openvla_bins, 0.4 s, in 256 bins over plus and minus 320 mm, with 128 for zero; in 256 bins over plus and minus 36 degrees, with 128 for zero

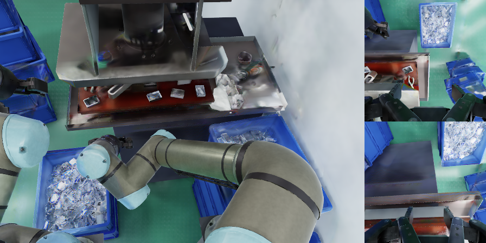R -238 64 909, -10 -11 99, -99 1 -10, 57. L -413 -72 673, -13 9 99, -99 9 -13, 88. Camera 995, 8 -55 -83

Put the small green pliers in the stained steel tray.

102 95 140 156 120 125 164 128 128 128 128 128 128 255
